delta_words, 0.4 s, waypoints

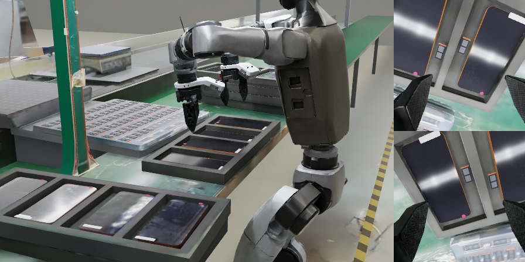R 116 343 1451, 12 99 -9, -70 1 -71, 79. L -5 342 1184, 14 99 -1, -8 0 -100, 80. Camera 451, 0 29 96, 100 0 0

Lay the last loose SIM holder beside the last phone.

R left 1 up 2 near 1 tipaway 0 open 1 L right 0 tipaway 0
